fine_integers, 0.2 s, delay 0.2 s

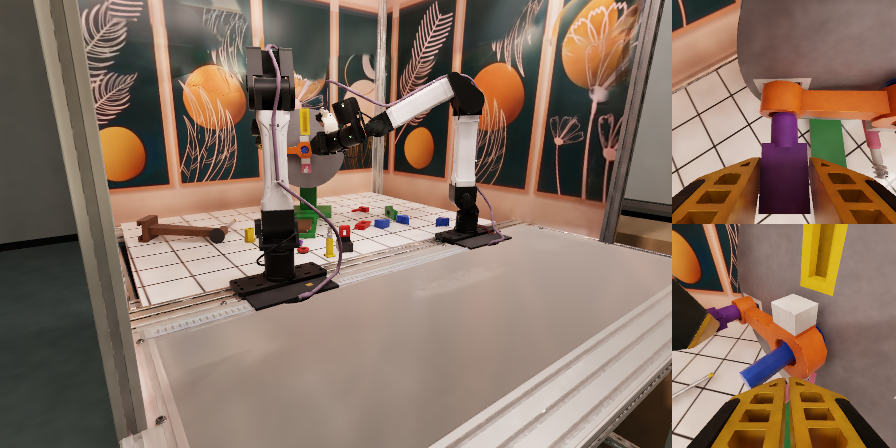R 360 8 252, 94 21 -26, 22 -98 1, 0. L 423 120 253, 57 -36 -74, -55 -83 -1, 30. Camera -667 608 328, 80 -54 -26, -55 -83 0
35951,847,25160,-23793,-2694,-18258,0,42333,11985,25324,26398,-7986,10282,2980

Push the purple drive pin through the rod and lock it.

36945,251,24935,-23954,-2642,-18241,0,42519,11793,25415,26249,-7898,10325,1922
